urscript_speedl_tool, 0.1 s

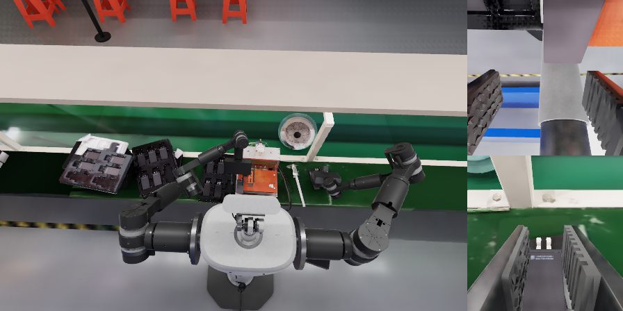R 525 1357 671, 6 61 79, 100 -1 -7, 21. L 9 1266 552, -5 85 -52, 100 0 -8, 53. Camera 1445, -1 87 50, 100 1 0

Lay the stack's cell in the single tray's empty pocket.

speedl(in_tool([0.000, 0.000, 0.000, 0.00, 0.00, 0.00]), a=5) # right
rq_move(191) # right
speedl(in_tool([0.013, -0.089, -0.013, -0.06, -0.04, -0.01]), a=5) # left
rq_move(89) # left
